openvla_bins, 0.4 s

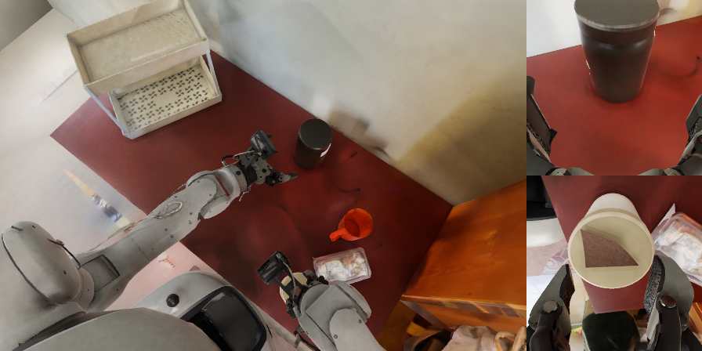R 89 275 753, -12 18 98, 73 -65 21, 66. L 59 -55 889, 80 -42 43, 56 79 -27, 121. Camera 966, 0 -31 -95

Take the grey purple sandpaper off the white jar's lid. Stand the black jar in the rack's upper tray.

131 133 141 127 128 130 84 172 108 159 135 139 125 255
